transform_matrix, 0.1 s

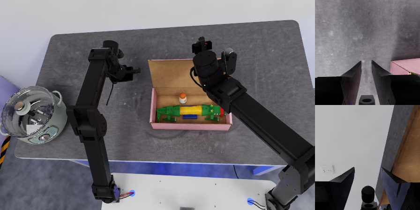R 468 -34 309, 93 16 -34, -34 -6 -94, 50. L 481 261 98, 18 -21 -96, -3 -98 21, 19. Camera -13 2 944, 40 14 -91, 4 -99 -13
right matrix: 0.174 -0.337 0.926 0.468 -0.985 -0.064 0.161 -0.034 0.005 -0.939 -0.343 0.309; gripper: 0.050
left matrix: 0.984 -0.027 0.177 0.481 0.010 -0.978 -0.207 0.261 0.179 0.206 -0.962 0.098; gripper: 0.019

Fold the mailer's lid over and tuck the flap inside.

right matrix: 0.176 -0.345 0.922 0.447 -0.984 -0.066 0.164 -0.034 0.004 -0.936 -0.351 0.290
left gripper: 0.000
